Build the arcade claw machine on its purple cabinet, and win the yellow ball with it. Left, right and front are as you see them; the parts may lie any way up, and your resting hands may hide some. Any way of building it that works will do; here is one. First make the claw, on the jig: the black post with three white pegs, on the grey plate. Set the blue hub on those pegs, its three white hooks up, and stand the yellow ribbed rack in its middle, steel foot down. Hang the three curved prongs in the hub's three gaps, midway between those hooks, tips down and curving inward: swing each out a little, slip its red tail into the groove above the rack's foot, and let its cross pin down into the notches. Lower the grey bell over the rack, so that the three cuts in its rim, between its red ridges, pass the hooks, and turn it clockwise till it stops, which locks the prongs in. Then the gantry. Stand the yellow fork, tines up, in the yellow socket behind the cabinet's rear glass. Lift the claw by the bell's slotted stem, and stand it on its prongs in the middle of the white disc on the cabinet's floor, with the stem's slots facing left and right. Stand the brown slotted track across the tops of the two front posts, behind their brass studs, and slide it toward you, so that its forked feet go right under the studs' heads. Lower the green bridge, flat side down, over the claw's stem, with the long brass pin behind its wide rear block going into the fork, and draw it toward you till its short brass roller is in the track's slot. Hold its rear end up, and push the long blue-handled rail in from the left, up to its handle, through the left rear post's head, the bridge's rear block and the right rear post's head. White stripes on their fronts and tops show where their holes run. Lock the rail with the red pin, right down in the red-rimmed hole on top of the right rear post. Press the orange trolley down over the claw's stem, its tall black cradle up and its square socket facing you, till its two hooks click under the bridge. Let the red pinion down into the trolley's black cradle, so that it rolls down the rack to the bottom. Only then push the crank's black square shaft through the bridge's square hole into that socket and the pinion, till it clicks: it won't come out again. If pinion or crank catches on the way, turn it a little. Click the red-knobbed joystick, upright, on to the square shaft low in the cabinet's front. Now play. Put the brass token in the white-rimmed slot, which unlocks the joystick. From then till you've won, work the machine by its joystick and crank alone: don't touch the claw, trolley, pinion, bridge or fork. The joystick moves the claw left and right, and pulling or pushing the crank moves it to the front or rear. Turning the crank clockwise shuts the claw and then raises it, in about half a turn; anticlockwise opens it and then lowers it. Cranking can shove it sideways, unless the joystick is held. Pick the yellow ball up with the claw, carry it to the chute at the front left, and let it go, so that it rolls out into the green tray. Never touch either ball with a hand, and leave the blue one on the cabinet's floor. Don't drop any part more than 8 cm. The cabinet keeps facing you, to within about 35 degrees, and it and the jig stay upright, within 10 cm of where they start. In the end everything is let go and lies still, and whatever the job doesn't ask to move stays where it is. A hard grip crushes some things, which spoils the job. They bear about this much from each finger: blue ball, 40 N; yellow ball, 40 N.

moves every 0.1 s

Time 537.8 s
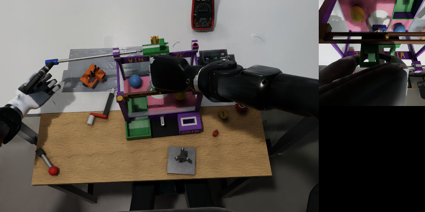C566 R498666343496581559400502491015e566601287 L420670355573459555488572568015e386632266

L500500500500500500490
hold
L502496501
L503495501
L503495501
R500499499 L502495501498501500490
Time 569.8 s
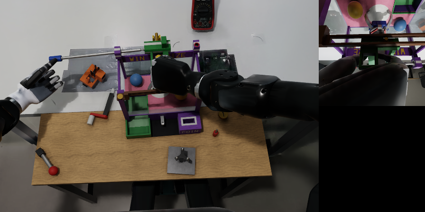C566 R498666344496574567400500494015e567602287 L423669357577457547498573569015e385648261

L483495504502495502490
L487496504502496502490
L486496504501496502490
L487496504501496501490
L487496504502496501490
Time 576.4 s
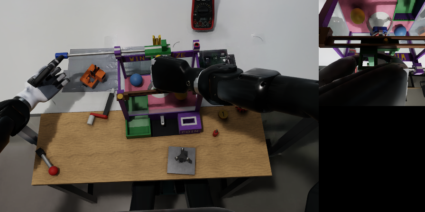C566 R499668343498580559400502493015e566601287 L428667359575459552491571569015e385646261

L515500499
L516500499
L514500499
L515500499
L516500499
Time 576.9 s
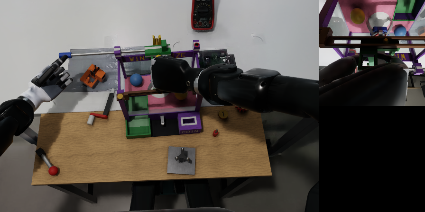C566 R499668343498580559400502493015e566601287 L430667359575459552490571569015e386647261

L517500499
L500500500500500500490
L500500500
hold
L503500499
L504502498
L506504497500499499490
L508502498
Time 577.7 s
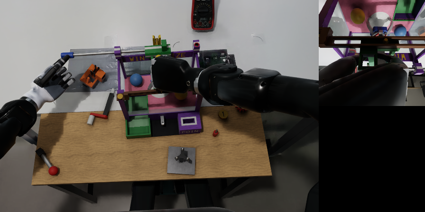C566 R499668343498580559400502493015e566601287 L432667359574459553489571570015e386647262

L509502499
L511501500
L511500500
L511500500
L512501500
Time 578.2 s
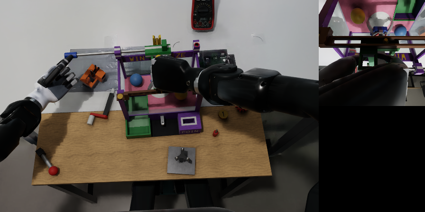C566 R499668343498580559400502493015e566601287 L434667359573459554489571569015e386648262

L513501500
L511501499
L512501499
L513501499
L514501500
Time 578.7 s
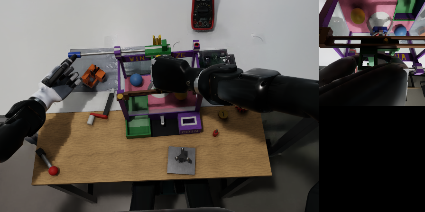C566 R499668343498580559400502493015e566601287 L436667359573459554489571569015e387648263

L513501500
L515501499
L517501499
L500500500500500500490
L500500500
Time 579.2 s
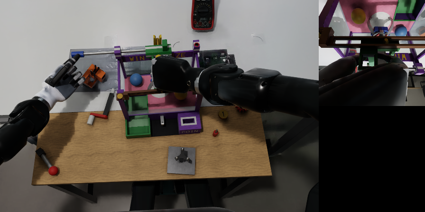C566 R499668343498580559400502494015e566601287 L439667359573459555488571569015e388649263

hold
L503500500
L504502498
L505504498500502498490
L507503498
L509502499
L512500499
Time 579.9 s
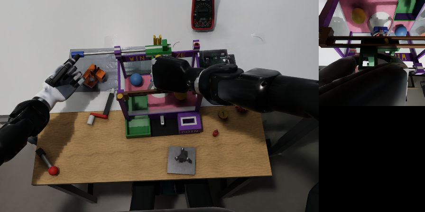C566 R499668343498580559400502494015e566601287 L438667359572458555489571570015e388649263

L512500499
L514501499
L515502499
L517502499
L500500500500500500490
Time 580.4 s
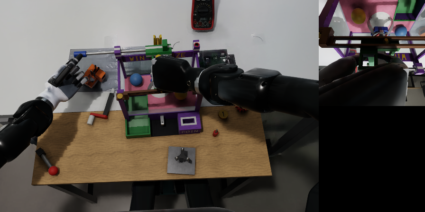C566 R499668343498580559400502494015e566601287 L440667360572457555489571570015e389650264

L500500500
hold
L503500499
L505500499
L508501498
L509501499
L511501499
L512501499
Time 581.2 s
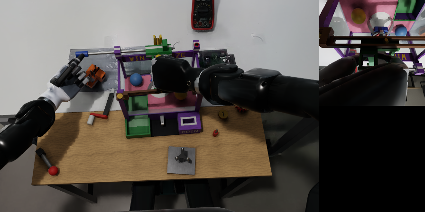C566 R499668343498580559400502494015e566601287 L441667360572458555488571569015e389650264

L510501499
L510500499
L511501499
L513501499
L510501499
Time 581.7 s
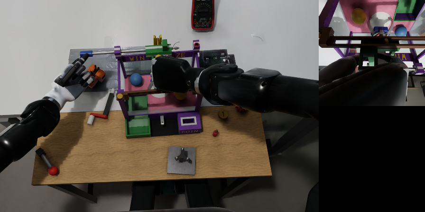C566 R499668343498580559400502494015e566601287 L445667360571457556488571569015e391651265

L510501499e504508500
L511501499500502500490e504509500
L514501499
L513502498
L515502498
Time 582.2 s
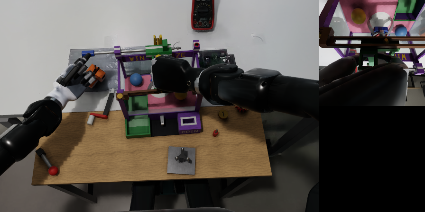C566 R499668343498580559400502494015e566601287 L446667360572458556488571570015e392653265

L517503498
L518502499
L515501499
L515500498
L517500498
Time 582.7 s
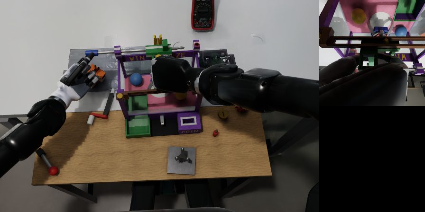C566 R499668343498580559400502494015e566601287 L449667360571458556488571570015e393653266

L519500498
L515501498e506508501
L511501498e504508500
L506501498
L505500498
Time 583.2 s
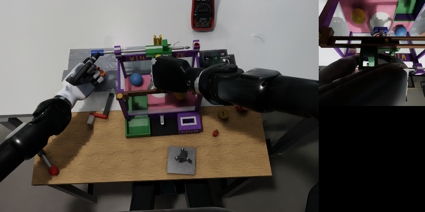C566 R499668343498580559400502494015e566601287 L452667361572458555488571570015e395655267

L505500498
L505500498
L505500498
L504500498
L504501498
R499498501 L504501499
R498496502 L504501500
R498496502 L506500500
R499498501 L505499500
R499498501 L505499500
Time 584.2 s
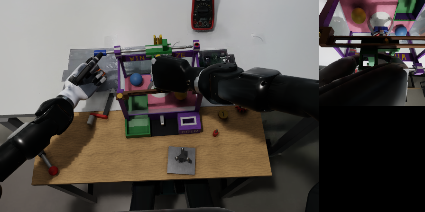C566 R499668343498580559400502494015e566601287 L454667360572457554489571570015e396656267

R499498501 L505499500
R499498501 L506499500
R499498501 L506500500
R499498501 L506500500
R499498501 L506500500500501500490
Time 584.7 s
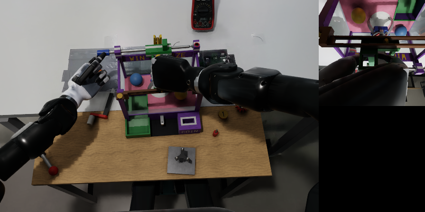C566 R499667344498581559400502494015e565601287 L456667361572457555489571570015e397656268

L508500500
L509500500e506507501
L509500500e506508501
L508500500
L508500500
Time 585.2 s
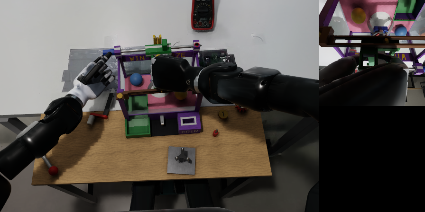C566 R499667344498581559400502494015e565600287 L460667361573458554490571570015e399658269

L508500500
L507499500
L507500500
R500500500 L500500500
hold
hold
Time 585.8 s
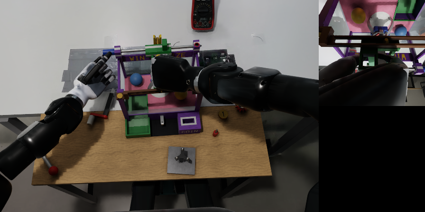C566 R499667344498581559400502494015e565600287 L460667361572457554489571570015e399658269

hold
hold
R500500500500500500520 L501500500500500500524
R500500500500500500520 L501500500500500500524
R500500500500500500515 L500500500500499500516
R502503500500500499505 L496499502500498500506
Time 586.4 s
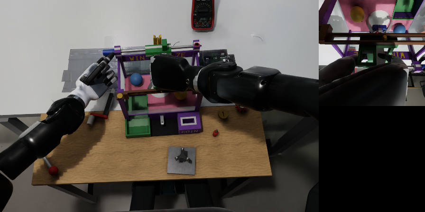C566 R498666344497580559400502493024e565600287 L462668360573457553491571570029e400659269

R502503499 L495499502
R501502499 L495499502
R501502500 L497499502
R501502500 L498500501
hold
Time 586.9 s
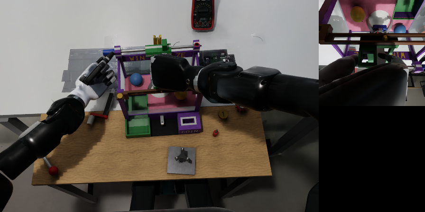C566 R498667344498580560400502494024e565600287 L461668361573457554490571570030e399658269

R502496499 L495496503
R503490499 L491493505
R505486498 L488491507
R506485498 L488492506
R506487499 L489493505
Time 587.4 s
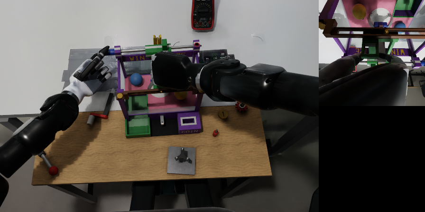C566 R499663343497580560400502493024e566597286 L457665363573458555489571569030e398656269

R505489499 L491494504
R504491499 L493495504
R504492499 L494495504
R504492498 L494496504
R504491498 L493495503
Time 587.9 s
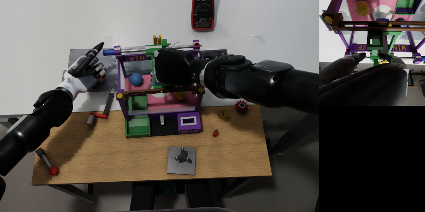C566 R501659343498580560400502493024e568595285 L454664364573458555489571569030e397655269

R503494499 L495496502
R502496499 L497497501
R501498499
hold
hold
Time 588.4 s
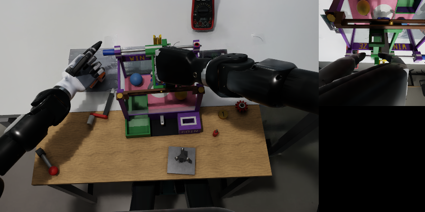C566 R502658343498580560400503493024e568594284 L453663365573458555489571569030e397654269

hold
hold
hold
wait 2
R500491500500499501506 L499492502509501508511
R501481501500498502506 L497483503517502517511
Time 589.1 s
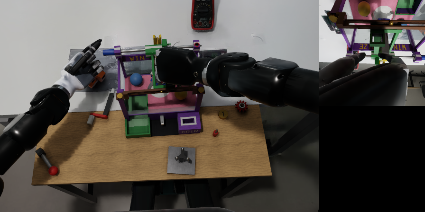C566 R502656342497581559400502492026e569593283 L453661365576459550486565575035e397653270

R502465501502497503505 L497477503522502522507
R503455501503496504500 L498476502523502523500
R502451493502492506500 L502479500523503524500
R501451486502488508500 L504481498523504524500
R497488477502484510500 L506485496522505525500
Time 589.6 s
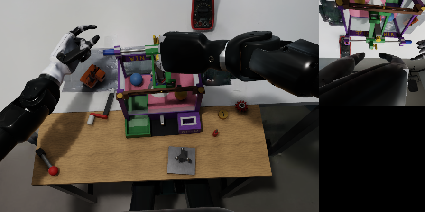C566 R501637338481579559403493477027e575587279 L453651365592480533472521594037e396646272

R495524472502482512500 L506488496521505526500e500493502
R498551468501484512500e521536508 L506493495519506526500e500495501
R502556469502488513500e521543508 L505495496518506525500
R511546472507492513500 L504501495518506527500
R518539474509496514500 L503503495518506528500
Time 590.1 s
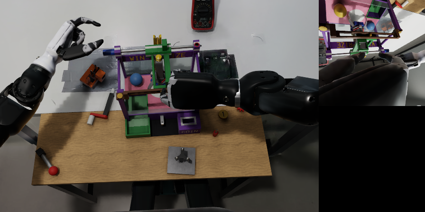C566 R501653325451563560414477454027e586602279 L456649362596519522483477596037e396641273

R531531478512501513500 L501508495516507529500e499493501
R539527479513504511500 L499511496514507529500e500495501
R542523483512507506500e544541473 L494513499513505527500
R541519486512508503500e542541468 L491517500513505529500
R542519490511510502500 L487518501512506531500
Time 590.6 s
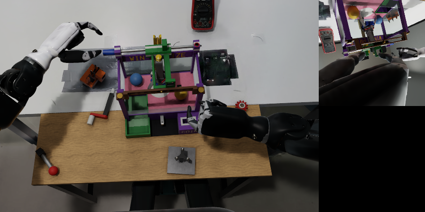C566 R517661318448539576414479453027e603620270 L454657361576561521512454588037e395636274

R542522490510510501500 L485519502510506531500
R541525490510510499500 L480521502509505532500e500489501
R542530491509511498500 L477523502508505532500e500491501
R536545492506510497500 L474522504507504531500
R529559493504509496500 L472523505506503532500
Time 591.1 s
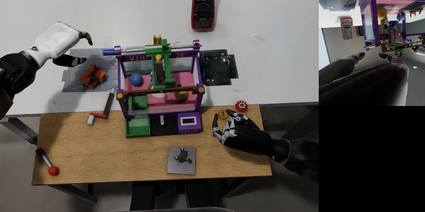C566 R534671316462523590408491463027e615638255 L442668362533590527545460580037e396629275

R518568492501507496500 L471522505505503533500
R507570488499504497500 L469521506504502534500
R501567484498501496500 L470519507504502534500
R498563480497500496500 L473518508504501533500
R494550485497499497500 L486519508504501531500
